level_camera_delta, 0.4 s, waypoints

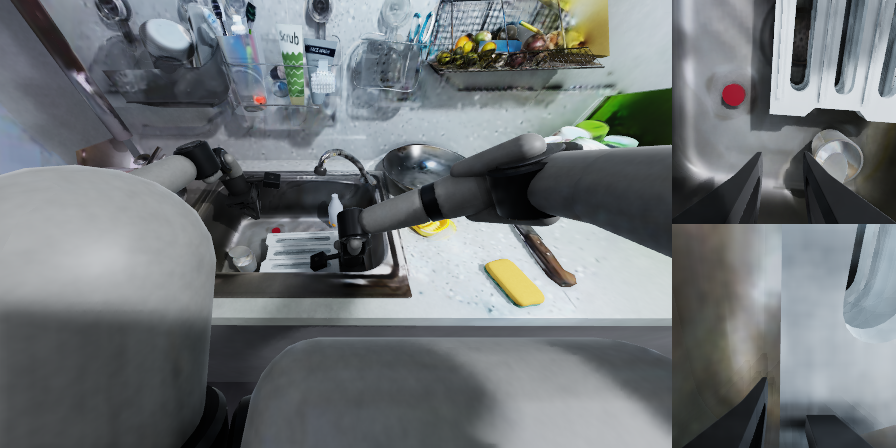R 41 581 350, 4 100 0, -7 0 100, 17. L -234 445 477, 21 98 2, 13 -1 -99, 26. Base. Camera 441, -1 72 70, 100 1 0

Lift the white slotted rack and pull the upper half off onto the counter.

R492481501501498501483 L501499500499499500500 B500500499
